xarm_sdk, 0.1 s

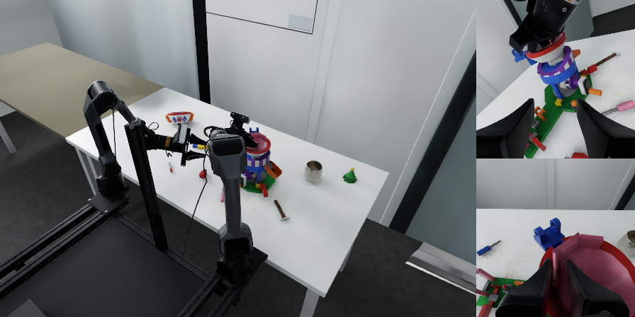R 414 -56 196, 85 -2 -52, -2 -100 1, 16. L 282 73 162, 62 -74 -27, -77 -51 -39, 51. Camera -458 -636 948, 63 45 -63, 59 -81 1
right.set_servo_cartesian([413.8, -55.8, 196.0, 179.4, -58.7, -0.7])
right.set_gripper_position(139)
left.set_servo_cartesian([282.1, 73.0, 162.4, -124.3, -61.9, -108.8])
left.set_gripper_position(433)

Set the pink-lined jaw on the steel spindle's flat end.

right.set_servo_cartesian([399.6, -53.7, 217.9, 179.5, -59.2, -0.2])
right.set_gripper_position(143)
left.set_servo_cartesian([282.1, 72.9, 162.4, -124.3, -61.9, -108.7])
left.set_gripper_position(422)
